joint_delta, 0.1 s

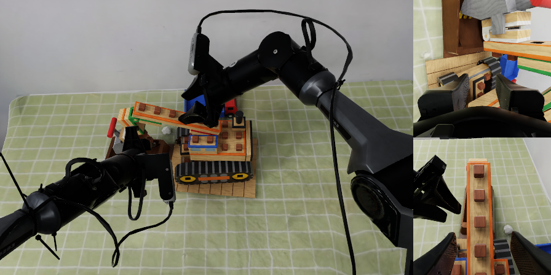R joints 26 121 -112 48 62 -72, 401 69 224, 5 77 -64, 100 -4 2, 54. L joints -24 83 -41 34 11 32, 342 156 130, 64 -18 -74, 76 7 64, 35. Camera 13 -3 711, 54 5 -84, 1 -100 -5

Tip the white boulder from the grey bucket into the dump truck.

R497507499507504492499 L530488530497440404501
